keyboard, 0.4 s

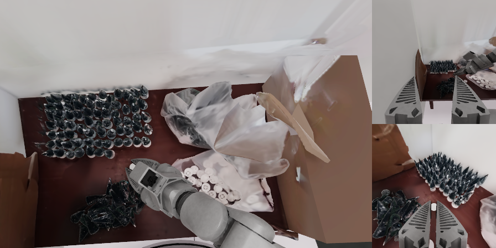R -109 817 57, -55 76 35, 54 1 84, 16. L -265 628 -188, -7 38 92, 100 3 6, 119. Camera 842, 3 98 21, 100 -3 0

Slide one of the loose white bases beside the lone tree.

R> f1 x3 L> x1
